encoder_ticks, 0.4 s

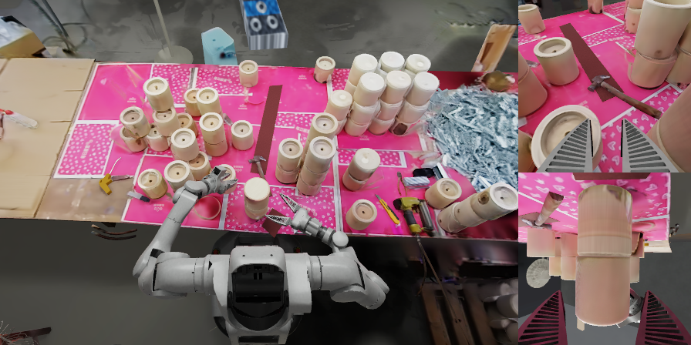R joints -84 -39 -28 -69 -147 -45 -42, 400 -85 192, 56 82 -8, -83 56 -2, 118. L joints 68 34 17 -111 -17 54 -23, 556 121 182, 55 -43 -71, -62 -78 -1, 43. Camera -133 3 1525, 47 -1 -88, -2 -100 0
1095,1609,1728,1266,373,1538,1574,118,2825,2434,2237,780,1853,2663,1792,43

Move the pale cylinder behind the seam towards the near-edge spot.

1093,1608,1730,1264,373,1538,1575,120,2787,2379,2249,785,1862,2761,1852,45
